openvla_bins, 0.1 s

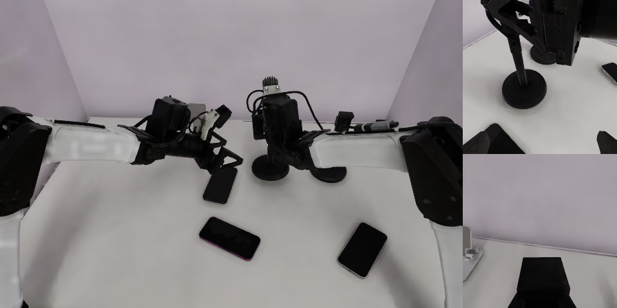R 100 -109 813, -3 -48 88, 99 -11 -3, 25. L -5 -7 768, 84 11 53, 42 50 -76, 93. Camera 676, 1 -75 -67

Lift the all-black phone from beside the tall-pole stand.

128 131 129 126 127 126 12 124 137 134 118 105 124 254
